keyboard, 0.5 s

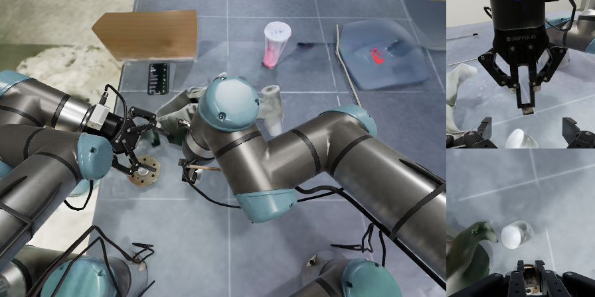R -83 566 199, -30 95 6, -23 -1 -97, 18. L -146 545 216, 81 55 -19, -27 7 -96, 87. Camera 749, 0 92 38, 100 0 0

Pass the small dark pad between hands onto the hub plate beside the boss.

R> x17 L> f1
